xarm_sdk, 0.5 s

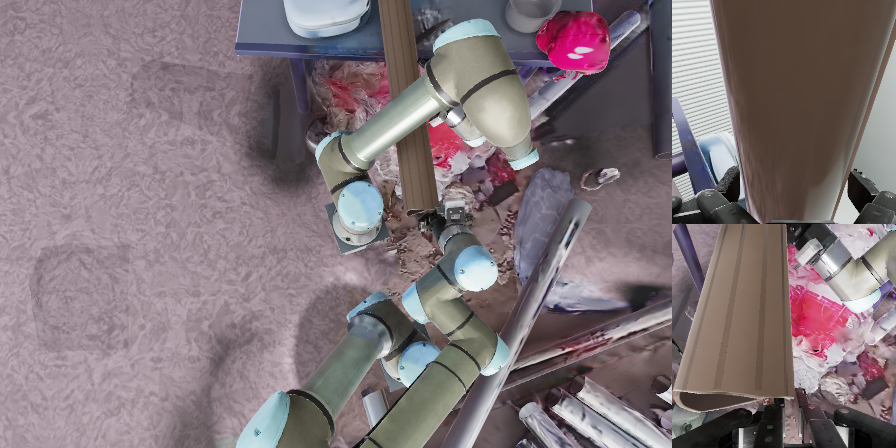R 182 128 669, 20 52 -83, 96 -26 7, 11. L 264 542 649, -57 69 44, 52 -11 85, 87. Camera -139 11 1661, 6 17 -98, 94 -34 0
right.set_servo_cartesian([181.7, 127.7, 669.0, 175.0, -33.6, 77.7])
right.set_gripper_position(106)
left.set_servo_cartesian([264.0, 542.1, 648.5, 62.5, -17.2, -131.9])
left.set_gripper_position(847)

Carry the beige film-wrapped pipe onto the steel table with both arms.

right.set_servo_cartesian([181.5, 127.9, 668.8, 174.9, -33.6, 77.7])
right.set_gripper_position(0)
left.set_servo_cartesian([269.8, 538.8, 641.7, 62.4, -17.1, -131.7])
left.set_gripper_position(850)
